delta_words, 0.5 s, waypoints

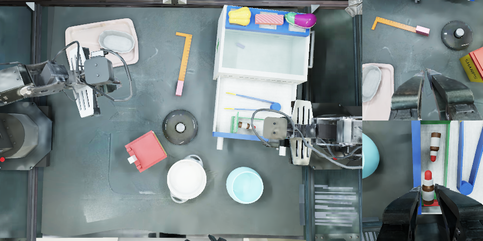R 273 719 8, -29 96 1, 8 2 100, 17. L -140 665 128, 63 77 12, 19 0 -98, 0. Camera 861, 3 100 6, 100 -3 0

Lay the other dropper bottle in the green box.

R right 7 down 34 away 12 cw 1 tipright 1 close 17 L right 0 tipright 1
